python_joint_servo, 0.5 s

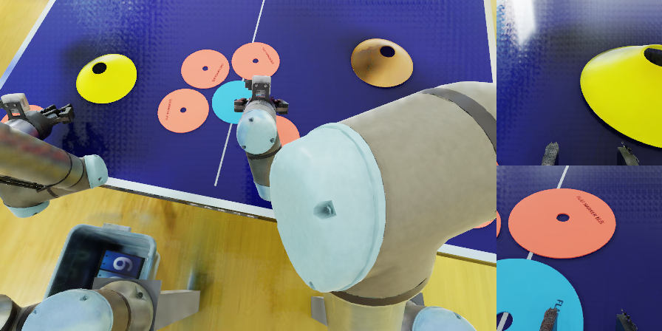R joints 114 -57 123 -199 -109 -162, 561 -4 49, 72 -4 -69, -3 -100 2, 45. L joints 109 -55 135 -222 -101 -173, 521 568 41, 79 6 -61, 10 -99 4, 45. Camera 79 -2 756, 37 4 -93, 4 -100 -2
right.servo_j([1.985, -1.001, 2.144, -3.471, -1.898, -2.822])
right.gripper.move(0.045)
left.servo_j([1.896, -0.955, 2.349, -3.867, -1.765, -3.023])
left.gripper.move(0.045)

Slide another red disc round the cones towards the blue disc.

right.servo_j([1.861, -1.131, 2.413, -3.544, -2.064, -2.604])
left.servo_j([2.178, -0.877, 2.110, -3.655, -1.887, -2.909])
